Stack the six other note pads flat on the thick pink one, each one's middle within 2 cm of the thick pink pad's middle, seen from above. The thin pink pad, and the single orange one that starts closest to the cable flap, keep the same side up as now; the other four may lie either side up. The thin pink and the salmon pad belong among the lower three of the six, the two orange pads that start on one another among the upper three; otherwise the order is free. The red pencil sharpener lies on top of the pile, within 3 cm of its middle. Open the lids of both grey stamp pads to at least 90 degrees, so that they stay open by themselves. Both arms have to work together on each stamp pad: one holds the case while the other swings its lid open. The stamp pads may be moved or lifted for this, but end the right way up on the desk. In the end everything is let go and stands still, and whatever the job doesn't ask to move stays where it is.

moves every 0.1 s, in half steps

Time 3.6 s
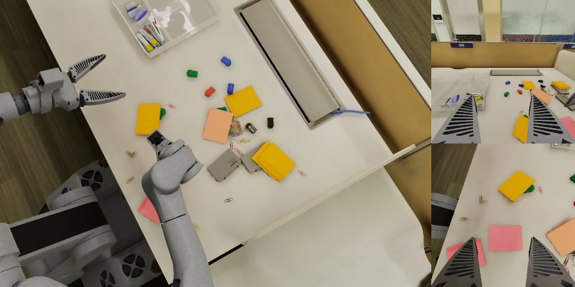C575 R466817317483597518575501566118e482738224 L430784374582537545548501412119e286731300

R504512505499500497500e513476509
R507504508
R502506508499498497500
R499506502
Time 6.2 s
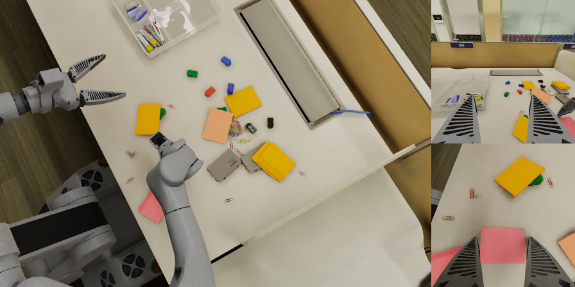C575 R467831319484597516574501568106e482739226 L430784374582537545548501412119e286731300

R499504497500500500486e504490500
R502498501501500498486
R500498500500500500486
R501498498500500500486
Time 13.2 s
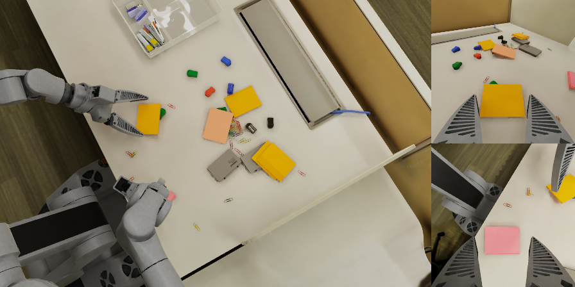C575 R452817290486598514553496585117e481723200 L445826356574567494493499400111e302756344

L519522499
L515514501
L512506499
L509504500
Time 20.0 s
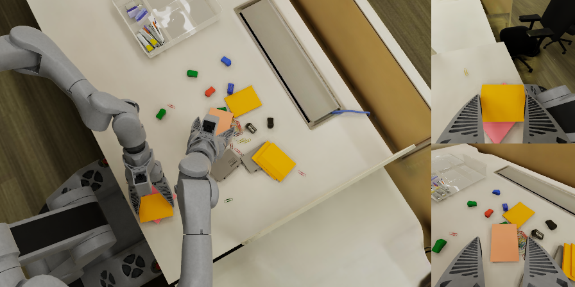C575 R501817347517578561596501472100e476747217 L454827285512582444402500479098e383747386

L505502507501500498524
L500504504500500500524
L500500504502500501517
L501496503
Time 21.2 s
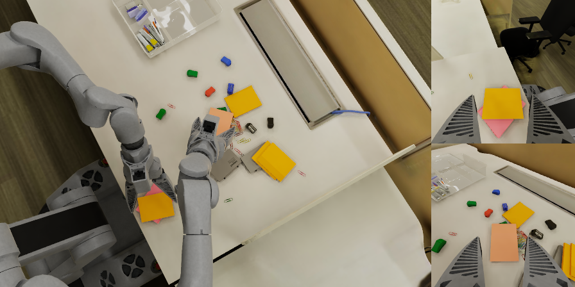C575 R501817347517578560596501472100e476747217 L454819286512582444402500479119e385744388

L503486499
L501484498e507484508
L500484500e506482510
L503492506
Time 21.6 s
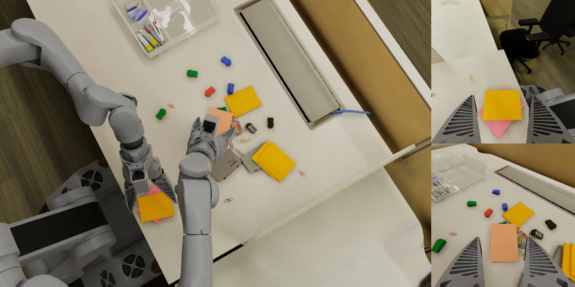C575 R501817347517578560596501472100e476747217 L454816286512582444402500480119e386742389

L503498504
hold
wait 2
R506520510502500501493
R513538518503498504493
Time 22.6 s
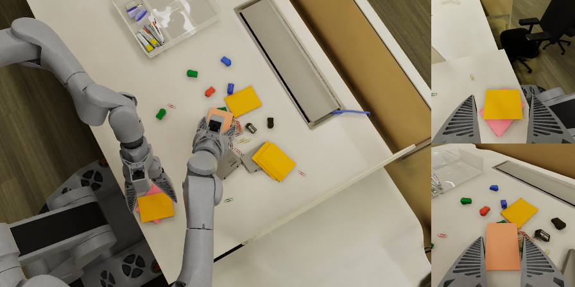C575 R503826351515578561596503472086e474750220 L455816286512582444402500480119e386741389

R497514510
R496510507
R497506505
R497504505
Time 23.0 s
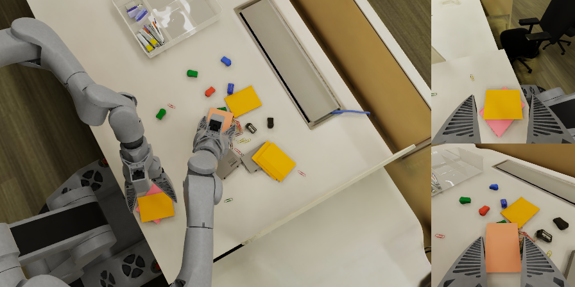C575 R503828352515578561596503472086e474750221 L455816286512582444402500480119e386741389

R497504505
R496504503
R496502503500498500493
R496502503500498500493
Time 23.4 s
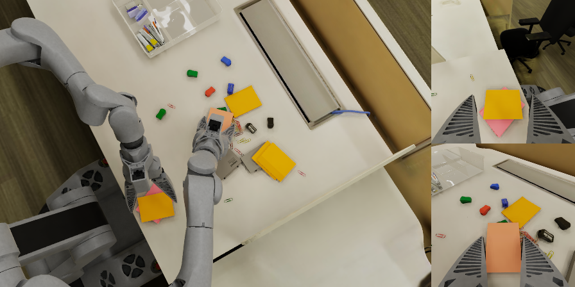C575 R503828352515578561596504473081e474750221 L455816286512582444402500480119e386741389

R501500503500500500486
R501498503501500498486
R502498501501500498486
R499500502500500500486
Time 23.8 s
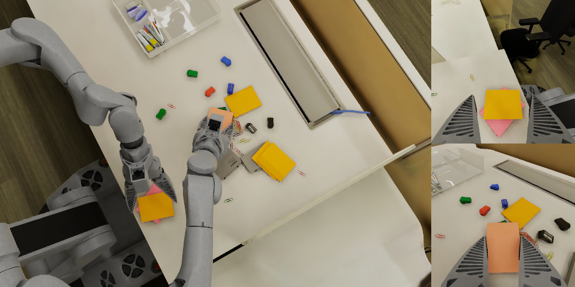C575 R503828352515577562596503473073e474751221 L455816286512582444402500480119e386741389

R500500500500500500493
R500502500500500500493
R500496500500500500493
R500490500
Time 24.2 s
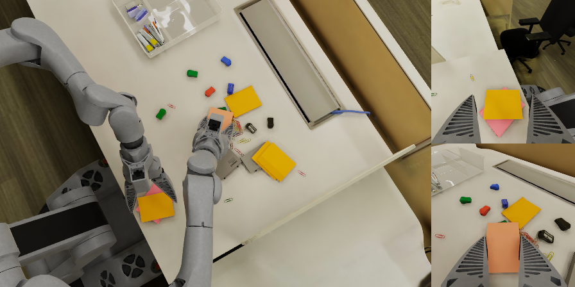C575 R503828352515577562596503473073e474750221 L455816286512582444402500480119e386741389

R499470497
R497450496
R493436487
R486432479e503492481
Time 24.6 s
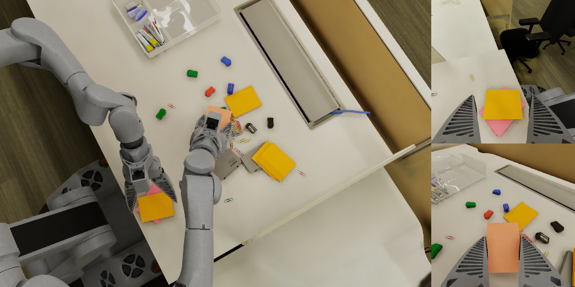C575 R502818351515577562596503472073e475748220 L455816286512582444402500480119e386741389

R493458483e499498488
R491496488
R492506493
R493502496
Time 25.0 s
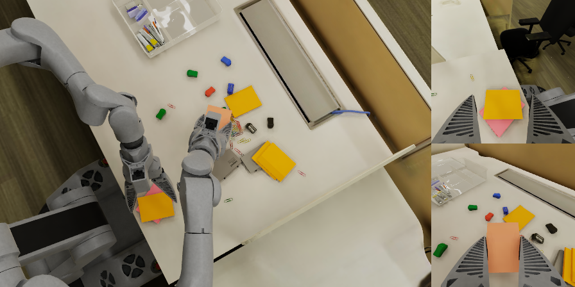C575 R501815349516577562596503472073e476748219 L455816286512582444402500480119e386741389

R495502497
hold
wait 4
R485492485497490501490 L497478505
R473486470497480501490 L494458511
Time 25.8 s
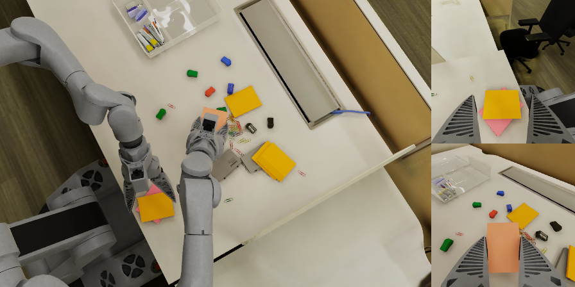C575 R497815347511578562597504477073e476747217 L454813286512582444402500480119e385740390

R471486453496472498490 L486456534
R465494443495468497490 L474466552
R464498440493466496490 L469476563
R466496441495466497490 L462484561
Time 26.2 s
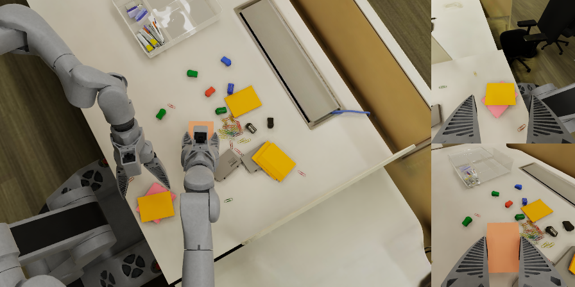C575 R488815336496580560600504500073e477741208 L450806296513582444402501479119e377733395

R465496443495466497490 L461488563e428446532
R467492448496468495490 L460488565e428440527
R464492449496468495490 L471484571
R462492448497466496490 L466486568
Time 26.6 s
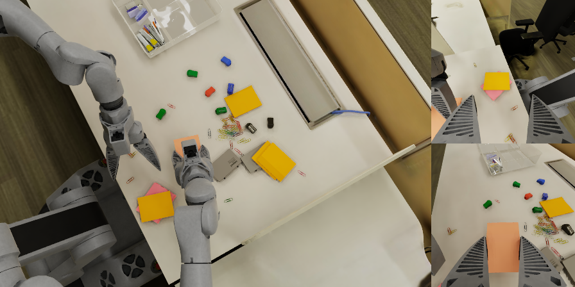C575 R479815325484583554597504524073e477735201 L443802309513582444402501479119e364723400

R462494448497464496490e489484465 L462490557
R462494448498464495490e489486469 L466492554
R457498445497466496490 L478496532
R453500443496466495490 L491502513
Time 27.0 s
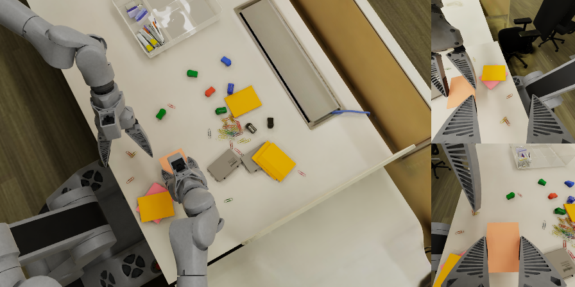C575 R470815313473585546588503547073e475732194 L438801317512582445402501479119e354715401

R460494447497466494490
R458494448497464496490
R459496446498464495490
R459496446498464495490
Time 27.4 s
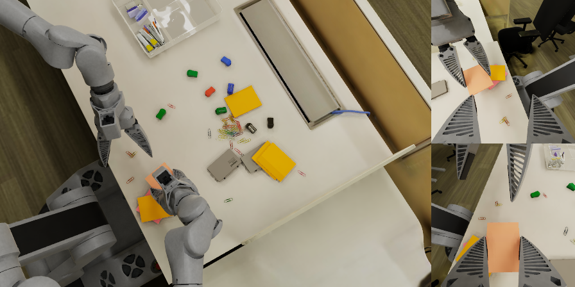C575 R461815302465586536574502567073e473729190 L438801317512582444402501480119e354715401

R456502447498466495490
R458510448498466495490
R465532456498472495490
R473552465499478497490
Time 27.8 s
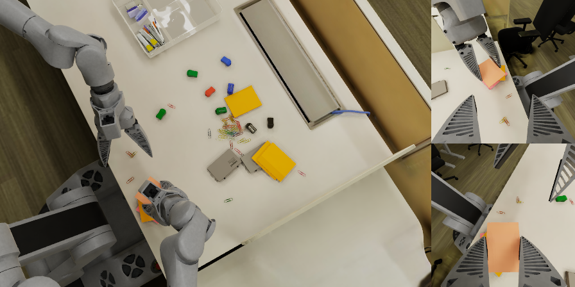C575 R454819292462588528559500581073e471729187 L438801317512582444402500480119e354715401

R478548477500486500490
R490538490500494500490
R496524498
R496518498
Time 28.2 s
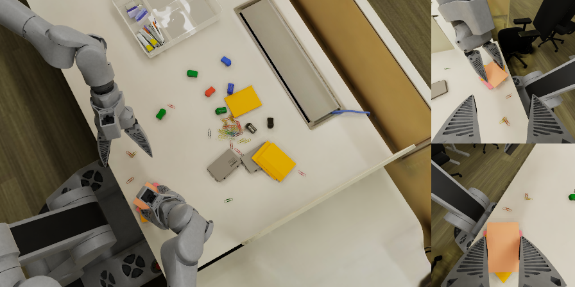C575 R452825291461588526556500583073e470731187 L438801317512582444402500480119e354715401

R499512497
R499510497
R500506500500498500528
R498506499500498500528
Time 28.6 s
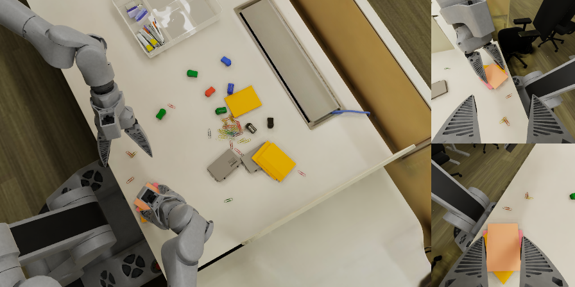C575 R452826291461588526556500583088e470731187 L438801317512582444402500480119e354715401

R499500497500498500520
R499498497
R501480498498498499521
R503466499498498499521
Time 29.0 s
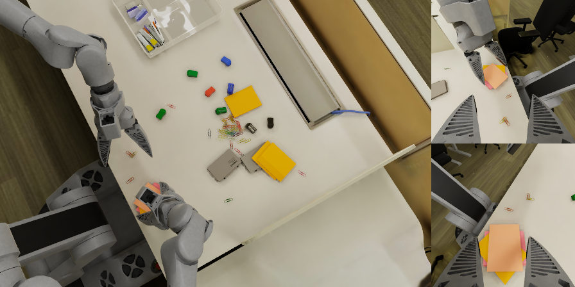C575 R451824290460588525555501583112e470731187 L438801317512582444402500480119e354715401

R506468501501500498512
R510474503
R512478502
R514480503
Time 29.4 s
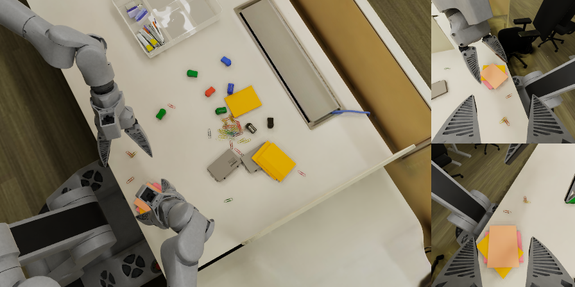C575 R453819290460588526555501583117e471729187 L438801317512582444402500480119e354715401

R511482501
R510484503
R508486502
R508486502
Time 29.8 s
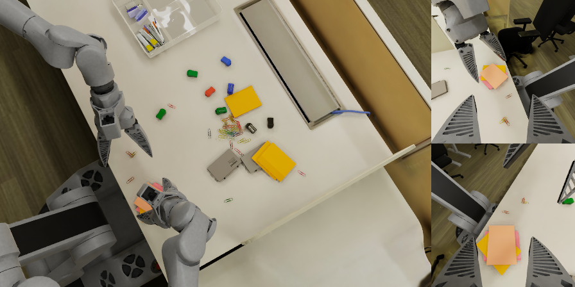C575 R454817291460588526555501583117e471728187 L438801317512582444402500480119e354715401

R508486502
R508490502
R506494501
R504496500
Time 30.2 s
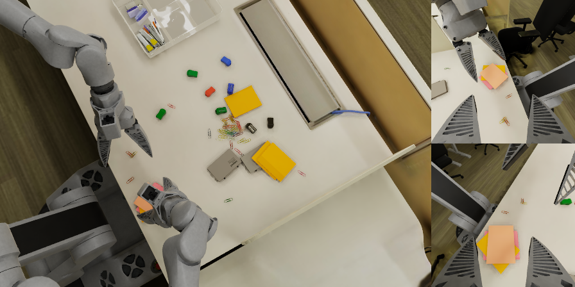C575 R454815291460588526555501583117e471727187 L438801317512582444402500480119e354715401

R504496500
R504496500
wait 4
R520492506499510502500
R539484512497520501500
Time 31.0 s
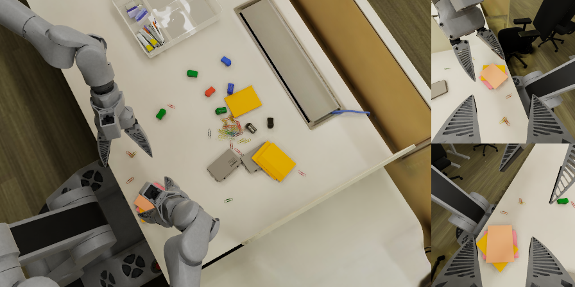C575 R456814292461588527559502581117e472727187 L438801317512582444402500480119e354715401

R564488516497532501500
R572494518497538501500
R577500517496540500500
R575500517496538500500
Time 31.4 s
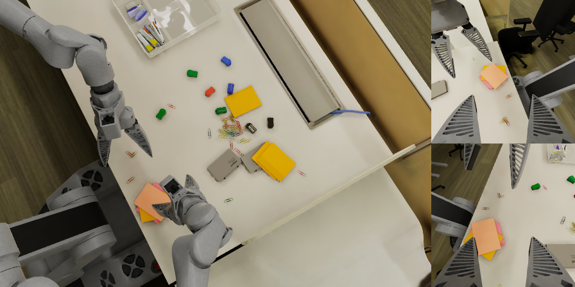C575 R470812295468588534577504563117e473726187 L438801317512582444402500480119e354715401

R574498519496538503500
R572498518498538504500
R574500519496538503500
R573502517496538503500
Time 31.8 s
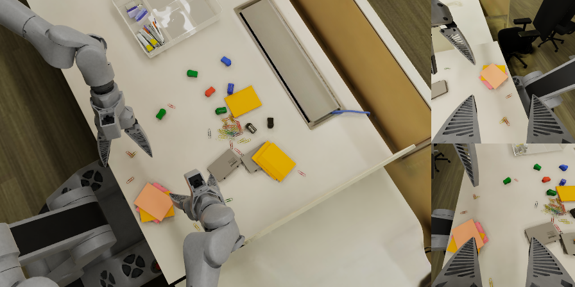C575 R484811299476588540591507540117e474726190 L438801317512582444402500480119e354715401

R572500518498538504500e507518520
R570500517498538504500e506522522
R558514511496536507500
R558512511497536505500
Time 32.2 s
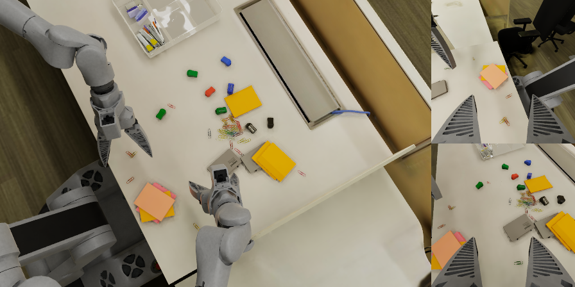C575 R499810304485588545599509515117e476729194 L438801317512582444402500480119e354715401

R564508516498536504500
R562508515497536505500
R562508515497536505500
R562508515497538505500
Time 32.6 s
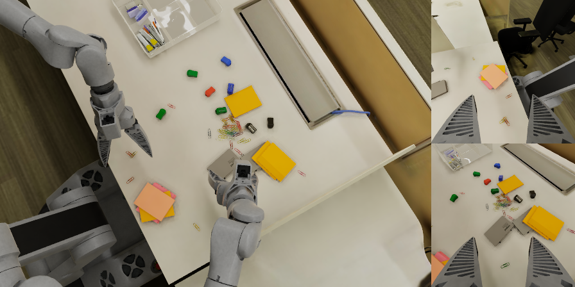C575 R514809307496588547599511488117e479731200 L438801317512582444402500480119e354715401

R560510514499538506500
R559510513499536506500
R560512514499536506500
R561510517499536506500
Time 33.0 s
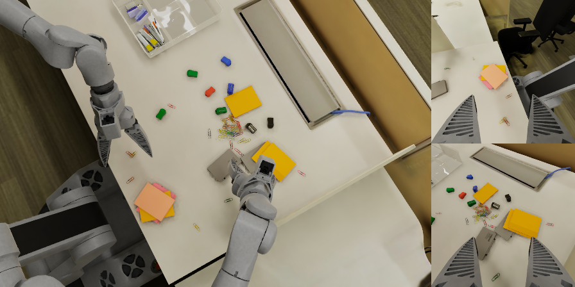C575 R528808311506588548592514463117e480735208 L438801317512582444402500480119e354715401

R559512516499538506500
R557512517499536506500e510502537
R528514511500520504500e509488514
R544500515503518499500
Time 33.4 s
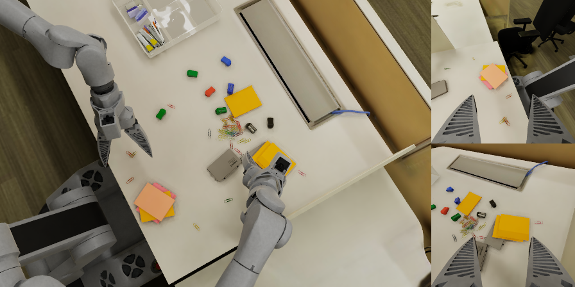C575 R537810313513588546582517445117e482736215 L438801317512582444402500480119e354715401

R546506516503520499500
R537514515502520501500
R525510513502514501500e507494513
R513520509499508502500e506490506
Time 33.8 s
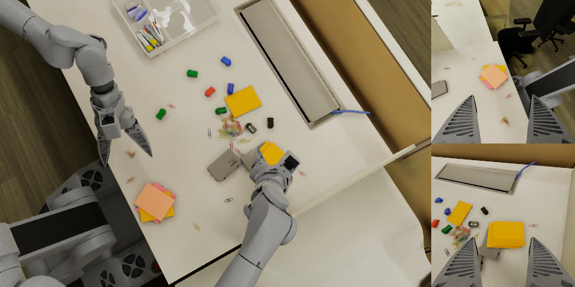C575 R543812316517588545575518436118e482736218 L438801317512582444402500480119e354715401

R519512508
R516508509501504498500
R508514507
R508518502500504500500
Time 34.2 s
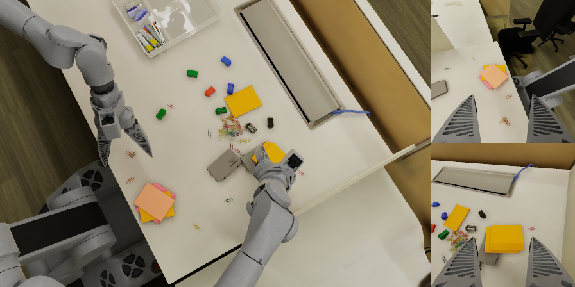C575 R545813317518587545573519435118e483735220 L438801317512582444402500480119e354715401

R504522500
R504522500
R504522502e502494501
R502516501e503494499
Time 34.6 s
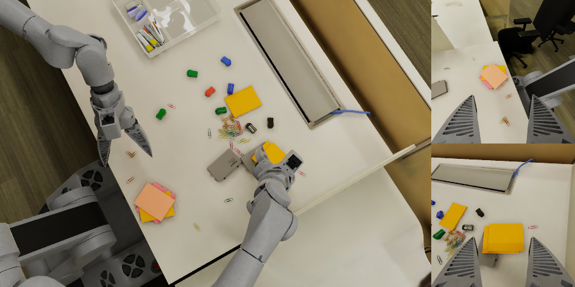C575 R545817318518588544573519434118e483736220 L438801317512582444402500480119e354715401

R508496502
R504498500
hold
hold
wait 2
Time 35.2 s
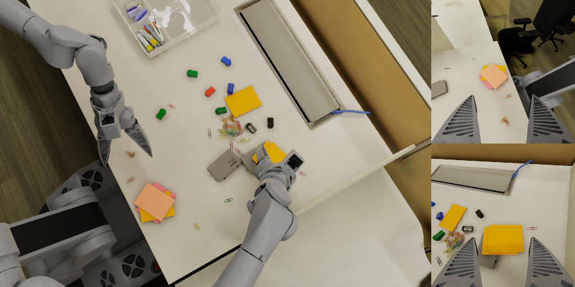C575 R546816318518588545573518434118e483735221 L438801317512582444402500480119e354715401

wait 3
R510520507501502503493
R517538514502500505493
R516546513499500502495
R510536515
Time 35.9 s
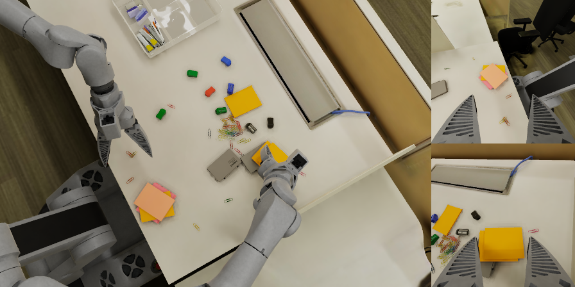C575 R549822320517587545572520433111e483736225 L438801317512582444402500480119e354715401

R503532511
R498532504
R497524501
R497520501
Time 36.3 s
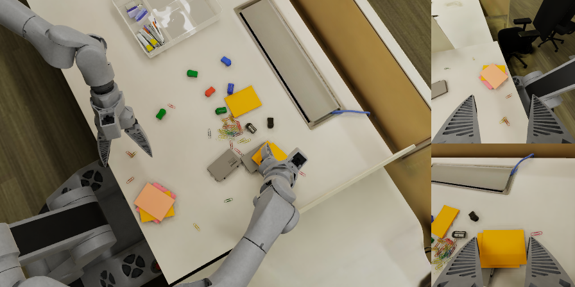C575 R550825322517587546572520433111e483738227 L438801317512582444402500480119e354715401

R498518499
R496516498
R496514495
R496512495
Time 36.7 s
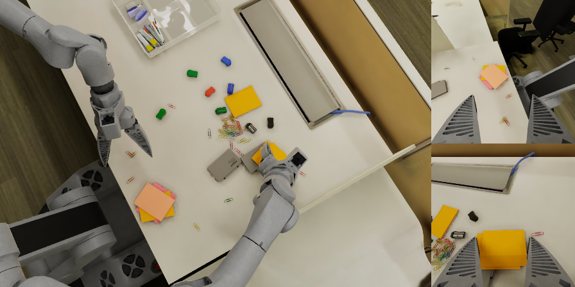C575 R550826322517587546572521433111e482738228 L438801317512582444402500480119e354715401

R497512496
R497512496
R497510496
R497506496
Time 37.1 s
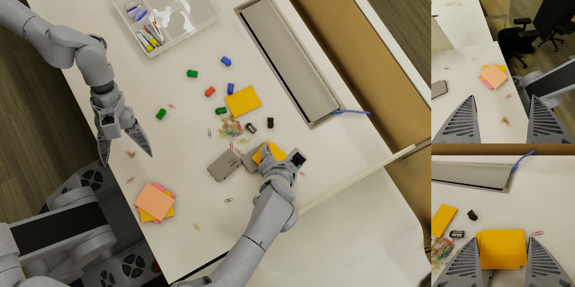C575 R550827322517588545572520433111e482738228 L438801317512582444402500480119e354715401

R499504497499498502493
R499502497500498500493
R503496499500500500486
R502496501500500500486
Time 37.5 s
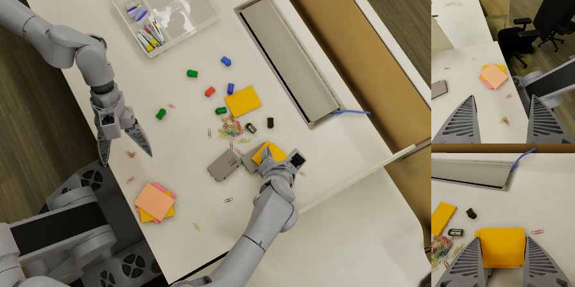C575 R549828321517588545572520434097e482738228 L438801317512582444402500480119e354715401

R501498503502500501486
R499496502502500501486
R502498501500500500493
R502498501500500500493
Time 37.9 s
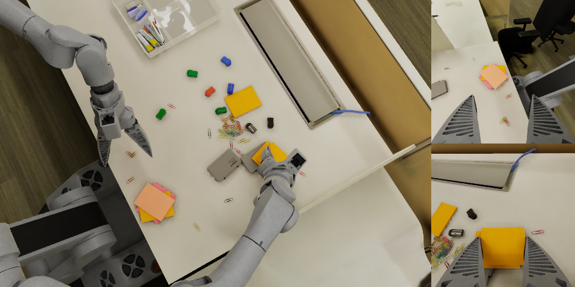C575 R549828322517588545572520434096e482738228 L438801317512582444402500480119e354715401

R500494500500500500493
R498490499
R497470501
R496454500
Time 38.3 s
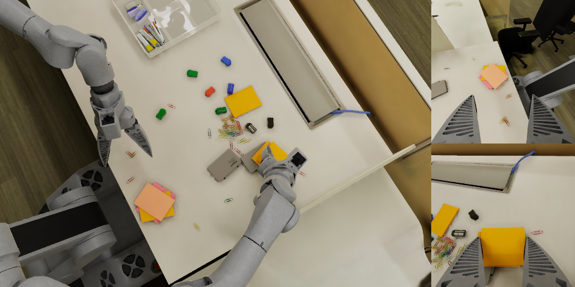C575 R549825322517588545572520434096e483737227 L438801317512582444402500480119e354715401

R484440496
R472436489
R481462490
R491494491
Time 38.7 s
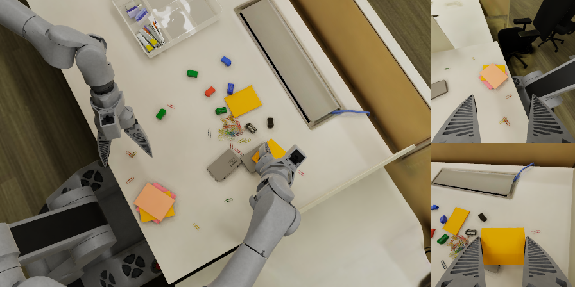C575 R546814321517587545572520434096e484735223 L438801317512582444402500480119e354715401

R496506495
R494506499
R494506499
R495506497
R494504499
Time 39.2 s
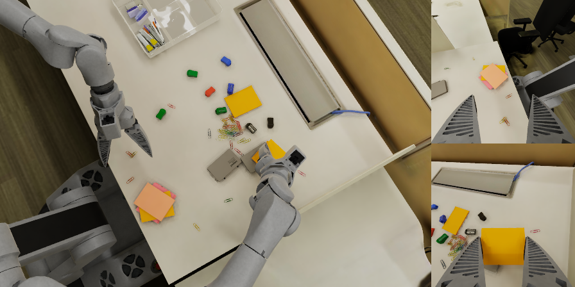C575 R546815321517588545572520434096e484735223 L438801317512582444402500480119e354715401

R496502500
hold
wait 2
R480494494498490499490 L518496509494500499493
R461486488498480499490 L536492522489500499493
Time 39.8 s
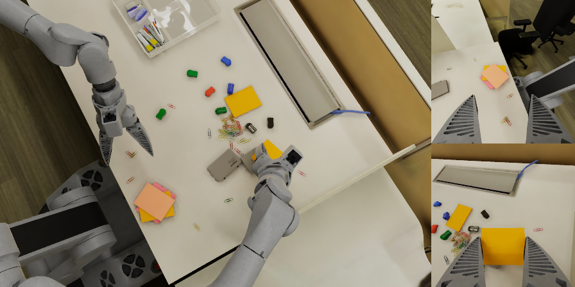C575 R542814320514588546575521437096e484734221 L440801319512581442402500480114e355716401

R448490479497470496490 L552496530486498497486
R444492474496466495490 L560502532484498496489
R437494473496464495490 L561508535486494497495
R438492476497464494490 L562510536488488498500
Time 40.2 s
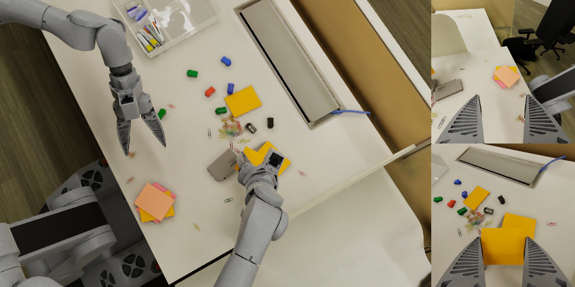C575 R529814316504589546588518457096e483732214 L452801326516575435403500476100e358719400

R439494474498464495490 L562510536490482497500
R441494475498464495490 L562510533492478498500
R442492480499464493490 L562510533494476499500
R441492482499464493490 L561512535494472499500
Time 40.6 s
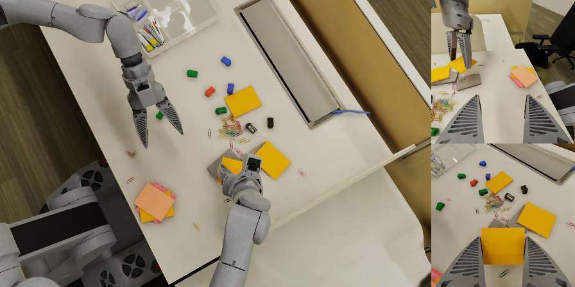C575 R515815310495590544597515481096e482729206 L464803333528571435408500461100e359722400

R441492482501464494490 L560512537496470500500
R441490482501464494490 L555514537496470500500
R441490484501466494490 L558512536496468500500
R442492485501466494490 L556516535497468501500
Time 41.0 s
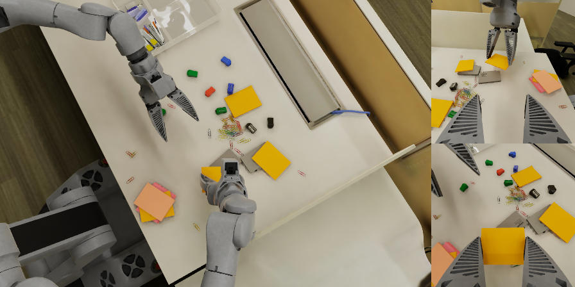C575 R501814306486590541599512505096e480726200 L476805341542569441419500442100e359725399

R441494482501464494490 L556516535497466501500
R441492484501464494490 L558514536496464500500
R441492484503464495490 L556516535497462501500
R439494483503464495490 L554516534497462501500
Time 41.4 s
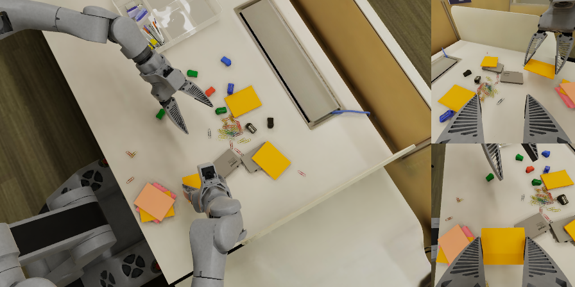C575 R488814301479590537595510530096e478724195 L489807349557568454437500422100e360729398

R439494483503464495490 L549514527497464501500
R436494484503464495490 L546514525497464501500
R436494484504462493490 L541514520497462501500e503556477
R435494481504462493490 L537514515497462501500e506564472
